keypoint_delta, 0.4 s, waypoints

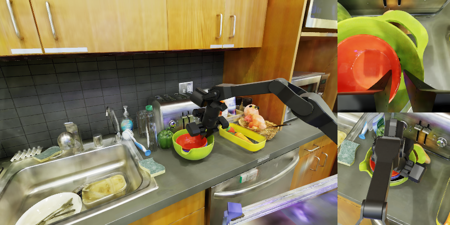R 147 365 683, -12 92 37, 94 -2 35, 20. Camera 452, -1 33 94, 100 4 0

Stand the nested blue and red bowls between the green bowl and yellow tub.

R495517507496500497504500501
